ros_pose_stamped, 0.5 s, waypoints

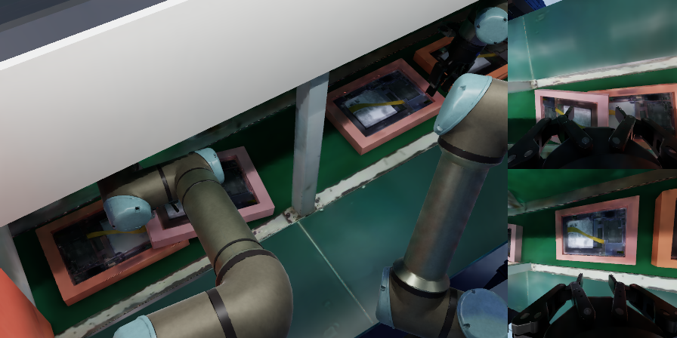R 539 -599 161, 0 31 -95, 2 -95 -31, 57. L 572 223 161, -4 -20 -98, 14 97 -20, 88. Camera -82 351 1275, 48 -29 -83, -51 -86 0
right_pose: {position: {x: 0.5394, y: -0.5991, z: 0.1607}, orientation: {x: -0.987, y: -0.008, z: 0.000, w: 0.158}}
right_gripper: {position: 0.0574}
left_pose: {position: {x: 0.5716, y: 0.2227, z: 0.1606}, orientation: {x: -0.071, y: -0.992, z: 0.100, w: 0.015}}
left_gripper: {position: 0.0876}

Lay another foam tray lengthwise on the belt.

right_pose: {position: {x: 0.5388, y: -0.5995, z: 0.1607}, orientation: {x: -0.987, y: -0.009, z: 0.001, w: 0.158}}
right_gripper: {position: 0.0579}
left_pose: {position: {x: 0.6659, y: 0.2248, z: 0.1166}, orientation: {x: -0.074, y: -0.985, z: 0.156, w: 0.010}}
